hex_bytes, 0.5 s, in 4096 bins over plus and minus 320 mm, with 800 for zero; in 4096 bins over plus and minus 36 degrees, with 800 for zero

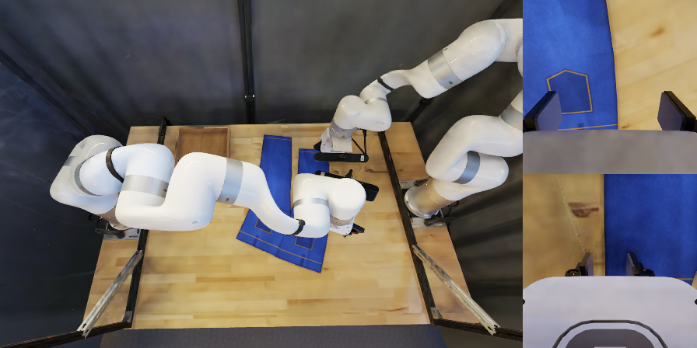R 260 861 492, 0 100 0, -100 0 5, 39. L 211 789 187, 10 100 -1, 93 -9 -35, 89. Camera 890, -1 90 43, 100 1 0

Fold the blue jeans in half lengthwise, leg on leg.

8008008008008008008CB7C38109838427F96F8000
